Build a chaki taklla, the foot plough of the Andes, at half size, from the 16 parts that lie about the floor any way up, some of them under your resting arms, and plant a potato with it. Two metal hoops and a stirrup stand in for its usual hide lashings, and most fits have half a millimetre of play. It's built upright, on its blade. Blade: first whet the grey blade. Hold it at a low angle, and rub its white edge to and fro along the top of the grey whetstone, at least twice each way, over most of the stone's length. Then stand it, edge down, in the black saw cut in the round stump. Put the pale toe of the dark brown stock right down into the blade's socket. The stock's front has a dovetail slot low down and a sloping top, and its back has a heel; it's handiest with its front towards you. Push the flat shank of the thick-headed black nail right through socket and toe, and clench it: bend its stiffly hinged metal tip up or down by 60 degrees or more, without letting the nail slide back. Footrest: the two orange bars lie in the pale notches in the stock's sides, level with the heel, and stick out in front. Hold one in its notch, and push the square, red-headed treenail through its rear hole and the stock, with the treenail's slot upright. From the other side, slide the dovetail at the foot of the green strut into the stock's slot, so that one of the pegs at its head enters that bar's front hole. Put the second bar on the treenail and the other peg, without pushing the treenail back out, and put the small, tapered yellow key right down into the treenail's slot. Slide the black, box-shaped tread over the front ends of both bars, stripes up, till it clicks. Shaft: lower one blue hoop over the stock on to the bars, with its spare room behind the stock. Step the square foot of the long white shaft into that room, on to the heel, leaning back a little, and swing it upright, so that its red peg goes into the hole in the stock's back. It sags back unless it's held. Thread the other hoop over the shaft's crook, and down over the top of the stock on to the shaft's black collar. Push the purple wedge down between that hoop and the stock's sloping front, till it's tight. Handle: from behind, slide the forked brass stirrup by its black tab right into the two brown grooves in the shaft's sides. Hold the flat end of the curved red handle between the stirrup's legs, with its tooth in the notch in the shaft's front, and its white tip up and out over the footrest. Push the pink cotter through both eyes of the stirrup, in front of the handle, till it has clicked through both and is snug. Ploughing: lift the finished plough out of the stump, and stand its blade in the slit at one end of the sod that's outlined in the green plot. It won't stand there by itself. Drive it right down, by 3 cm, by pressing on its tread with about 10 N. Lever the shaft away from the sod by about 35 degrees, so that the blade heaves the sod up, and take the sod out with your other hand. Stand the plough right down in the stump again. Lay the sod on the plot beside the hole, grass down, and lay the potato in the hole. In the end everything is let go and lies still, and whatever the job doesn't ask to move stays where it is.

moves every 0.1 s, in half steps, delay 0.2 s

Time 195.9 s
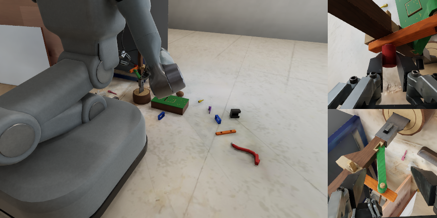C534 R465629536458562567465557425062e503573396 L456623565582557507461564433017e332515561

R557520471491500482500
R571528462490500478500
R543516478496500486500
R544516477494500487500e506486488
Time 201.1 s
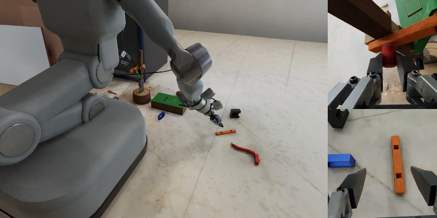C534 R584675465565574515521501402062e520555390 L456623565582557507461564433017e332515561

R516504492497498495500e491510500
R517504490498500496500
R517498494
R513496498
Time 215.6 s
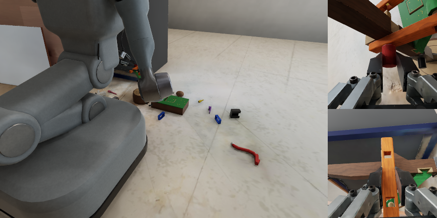C534 R468626548473500596497600500017e492579398 L456623564582556509461568438017e332515561

R494500505
R495500503
R495500503
R495500503
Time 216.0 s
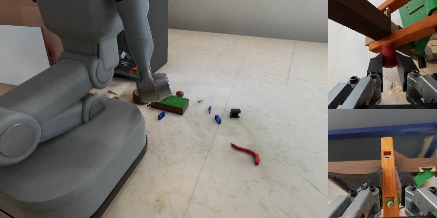C534 R467626549473499596498600501017e490580399 L456623564582556509461568438017e332515561

R492500506
R492500506
R490498507
R487500506
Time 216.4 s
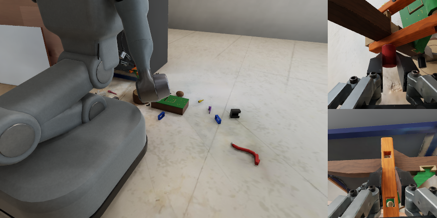C534 R465626550474498596498600501017e489580399 L456623565582556509461568438017e332515561

R486500507
R486502507
R486500507
R486500507
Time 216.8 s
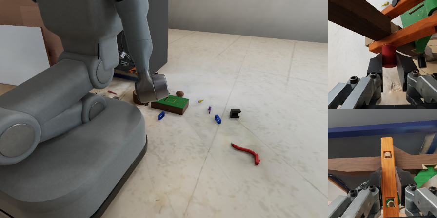C534 R463625551474499596498600501017e488581400 L456623565582556509461568438017e332515561

R487500506
R487500506
R487500506
R486502504
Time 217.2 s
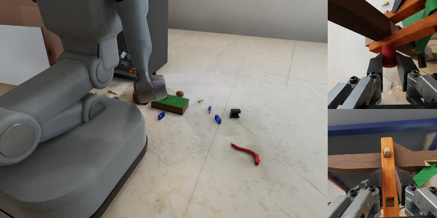C534 R461625552474499596498600501017e487582401 L456623565582556509461568438017e332515561

R492502502
R494502501
R496502500
R496502500
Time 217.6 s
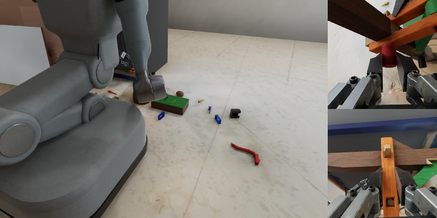C534 R460625553474498597498600501017e486582401 L456623565582556509461568438017e332515561

R496502500
R496502500
R496502500
R496500500
R496500500498500501517
R496502500498500501517
R497502499500500500514
R502498499500500500505
R504498498
R504498498
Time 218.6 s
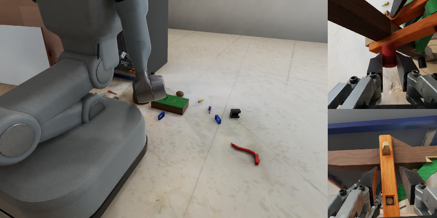C534 R459626553474499596498600500033e486582401 L456623565582556509461568438017e332515561

R504498498
R510500475
R515500453
R527500445503496492529
R534494451505492487529
R544490475508486479520
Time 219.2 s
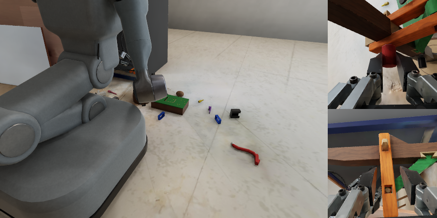C534 R460626547473499596498600500038e488580398 L456623565582556509461568438017e332515561

R541484494511480473505
R547482506512478470500
R547486506511478468500
R547486506511480468500
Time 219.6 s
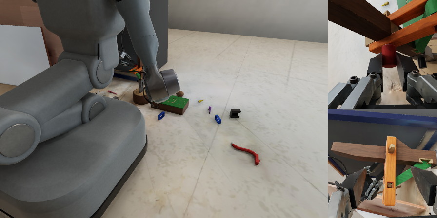C534 R467624542461499592514599507062e499575397 L456623565582556509461568438017e332515561

R547486506512480470500
R547484506511478471500
R547486506510478469500
R545486505511480468500
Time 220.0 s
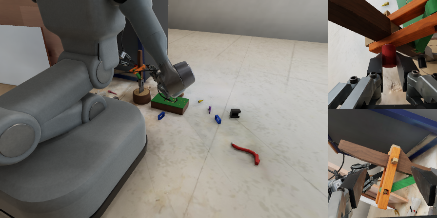C534 R475621543447502585533592519062e512572403 L456623565582556509461568438017e332515561

R542486505511480471500
R542486505511478471500
R545488505512478470500
R545490507512478470500
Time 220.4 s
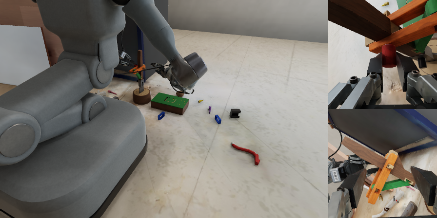C534 R483619544435509575548581532062e523567409 L456623565582556509461568438017e332515561

R545494505511480471500
R545494507511480471500
R543498506512478470500
R545500507512478470500
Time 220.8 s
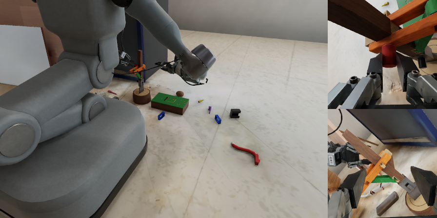C534 R491618544426518565558567547062e531563417 L456623565582556509461568438017e332515561

R545502505512480470500
R545506505513480472500
R542508505511478473500
R543512506511480471500
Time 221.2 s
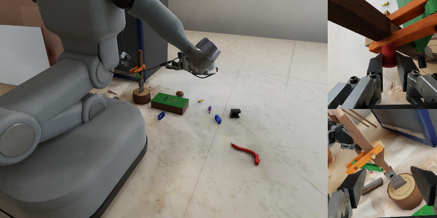C534 R499619545421530554561548562062e536560425 L456623565582556509461568438017e332515561

R541510507513480472500
R542512505513478472500
R543514506513478472500
R539514508513478472500
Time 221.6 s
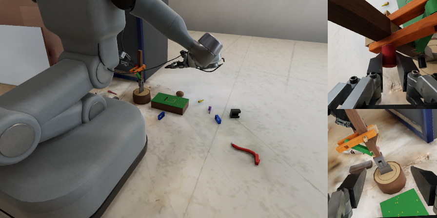C534 R508622545421543544558529576062e540557433 L456623565582556509461568438017e332515561

R538516506513480472500e521472534
R538514506511480473500e522468532
R543516502511478471500
R541516503513478472500
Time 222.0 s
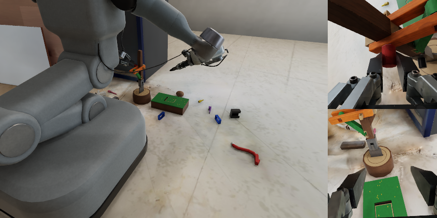C534 R515625547425555537549510586062e543554440 L456623565582556509461568438017e332515561

R537516504511478473500
R536520505511478471500e513476527
R537520507511478473500e515472526
R541526503509476472500
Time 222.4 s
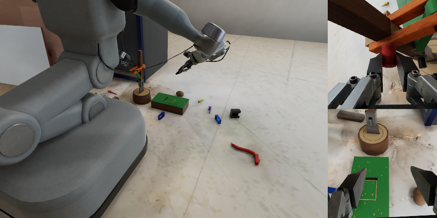C534 R524630547433568530535493593062e545550445 L456623565582556509461568438018e332515561

R543530502508478470500
R538530506508478470500
R536534505506476471500
R533536509505476473500
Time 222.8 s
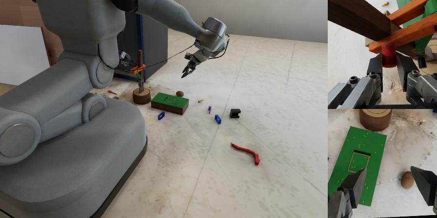C534 R534637548447581523513481597062e547547450 L456623565582556509461568438018e332515561

R537538507504478471500e503488525
R537542504504478471500e503488521
R537544503503476470500
R535546503502476471500
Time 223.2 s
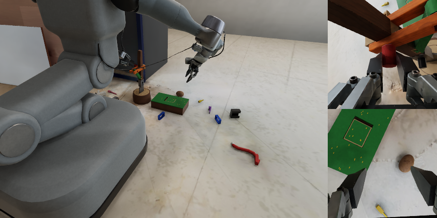C534 R540644549460590519494477597062e547546454 L456623565582556509461568438018e332515561

R534546506502476472500
R535546508502478472500
R537548503502478471500
R535546503503476470500
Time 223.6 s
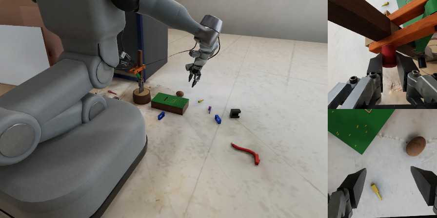C534 R549654550478596515472479594062e546546458 L456623565582556509461568438018e332515561

R535546503502476472500
R529548502501478473500
R527544501501482475500
R519532498501488484500
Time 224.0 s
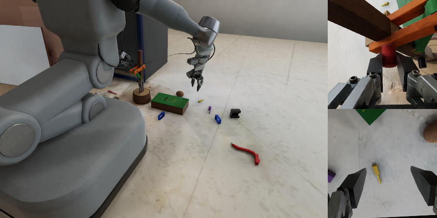C534 R557663552498599515452486587062e544548460 L456623565582556509461568438018e332515561

R516526497500490487500
R518522500500490487500e499496512
R513522498499492489500e501494511
R515514499499492489500
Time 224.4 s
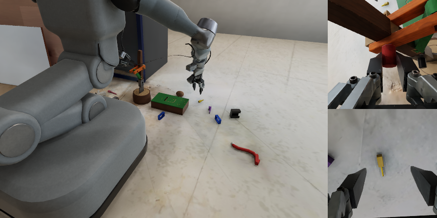C534 R561670552510598516442492581062e543550462 L456623565582556509461568438018e332515561

R512510501501494493500
R508510503502496495500
R510512502501496493500
R508514498501494493500
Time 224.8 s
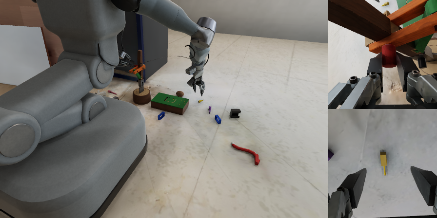C534 R564672552515597517438495578062e543549464 L456623565582556509461568438018e332515561

R505512497499496494500
R505508496
hold
hold
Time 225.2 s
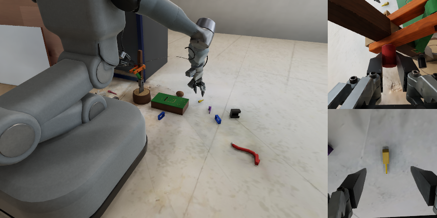C534 R565674552518597518435498576062e542550464 L456623565582556509461568438018e332515561

hold
hold
R504524500500500500472
R508548503501498502472
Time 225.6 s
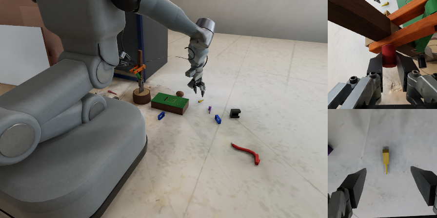C534 R565674552519597518435498576062e542551465 L456623565582556509461568438018e332515561

R509562500501500502481
R516560497499502498495
R514544498
R513528498
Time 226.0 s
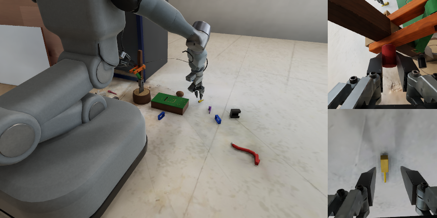C534 R566685554518596519434497575035e537555469 L456623565582556509461568438018e332515561

R510512498500500500465
R503504496498500501465
R499500498498500501477
R500500500500500500490
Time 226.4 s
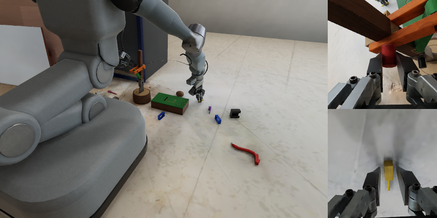C534 R568689554518596519435497576017e534557472 L456623565582556509461568438018e332515561

R500500500500500500490
R500500500500500500490
R500478500
R500456500
R501446506
R494448512
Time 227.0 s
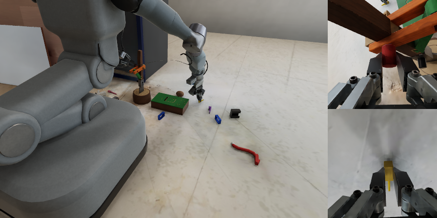C534 R568687552519597518435499576011e536556471 L456623565582556509461568438018e332515561

R493470508
R496486506
R499496503
R501496502
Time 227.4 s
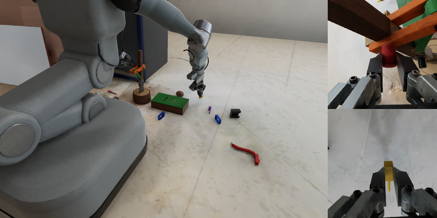C534 R568679553519596519434498576011e540552468 L456623565582556509461568438018e332515561

R501496502
R503496501
R501496502
R501496502
R501496502
R503496501
R503496501
R501496502
R501496502
R501496502
R503498501
R502498504
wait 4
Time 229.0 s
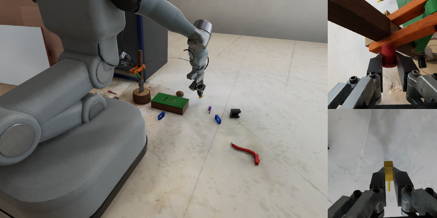C534 R568679553519596519435498576011e540552467 L456623565582556509461568438018e332515561

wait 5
R482486500500506509490
R462472500498510519490
R448456502497514526490
R440448504498516529490
R435446504498516529490
R435446502497518530490
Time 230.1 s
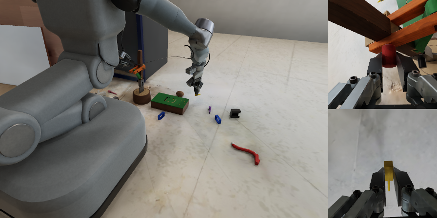C534 R558673553505599516442490581012e541551466 L456623565582556509461568438018e332515561

R433446503497518532490
R435446502497516532490
R436448499495516531490e512484492
R434448500495518531490e511484490
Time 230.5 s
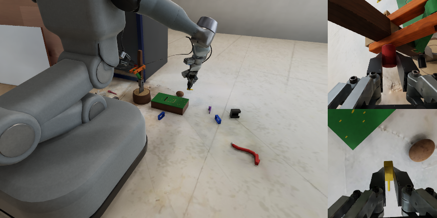C534 R544662554483597515458479588012e543548463 L456623565582556509461568438018e332515561

R438448500497518530490
R438450496497518530490
R436450495495518531490
R434452496495516531490
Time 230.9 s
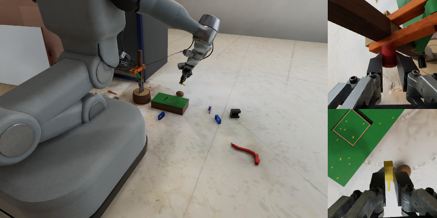C534 R529651555461591516476473593012e545546461 L456623565582556509461568438018e332515561

R432452497495516531490
R434452496495518531490
R433452494495518531490
R433452494496516533490
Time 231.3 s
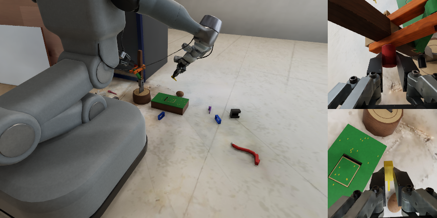C534 R514640556443580520496472596012e546547458 L456623565582556509461568438018e332515561

R431452495496516533490
R431452495495518531490
R431450495495518531490
R429450494496516533490
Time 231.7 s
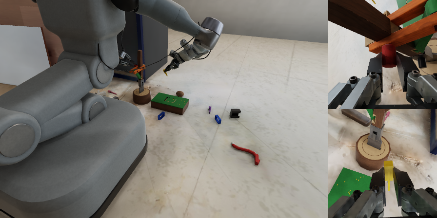C534 R500629556428564527515476596012e546548452 L456623565582556509461568438018e332515561

R429452494497516532490
R429452494495516531490
R429450494495516531490e487522459
R428448497496518533490e485526459
